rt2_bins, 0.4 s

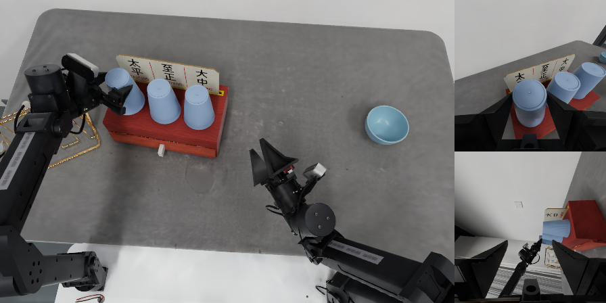R 273 -75 234, 81 56 20, 15 14 -98, 89. L 434 261 219, 77 -42 -48, -48 -88 0, 61. Camera -1 -8 876, 38 0 -92, 5 -100 2

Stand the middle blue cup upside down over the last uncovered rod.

0 128 128 128 128 128 128 1 128 128 119 128 128 128 132
